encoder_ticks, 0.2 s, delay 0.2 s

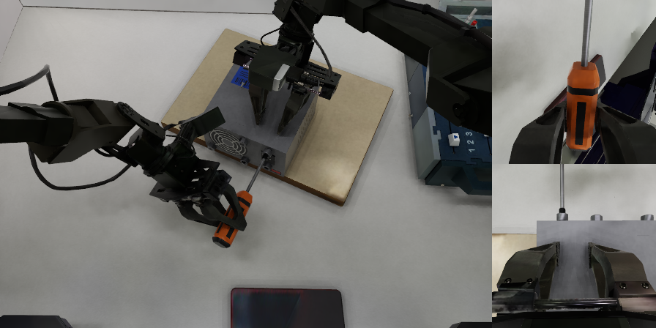R joints 24 39 -17 23 87 -135, 375 -21 127, -43 24 -87, 43 90 3, 30. L joints -21 18 39 -59 58 47, 217 42 104, -34 -65 -68, -29 -62 73, 24. Camera 22 -6 677, 44 4 -89, 2 -100 -4
2321,2495,1849,2305,3037,508,30,1806,2251,2493,1378,2705,2581,24

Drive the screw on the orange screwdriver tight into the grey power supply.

2326,2512,1858,2302,3032,507,30,1739,2201,2477,1507,2628,2402,0
